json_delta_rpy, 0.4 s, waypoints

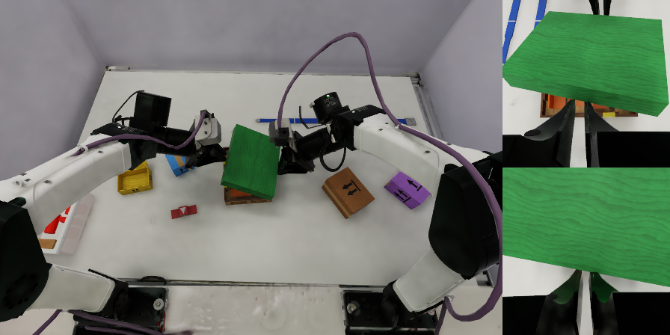R 314 -64 100, -9 79 -61, 100 8 -5, 8. L 327 84 142, 13 -88 -45, -99 -9 -10, 8. Camera 9 3 706, 45 1 -89, 2 -100 -1

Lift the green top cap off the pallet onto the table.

{"right": {"position": {"x": -107.0, "y": -32.8, "z": 31.2}, "rotation": {"roll": 6.0, "pitch": -2.1, "yaw": 3.0}, "grip": 0.09}, "left": {"position": {"x": -109.7, "y": -51.4, "z": -6.0}, "rotation": {"roll": -0.4, "pitch": 3.9, "yaw": 2.2}, "grip": 0.08}}
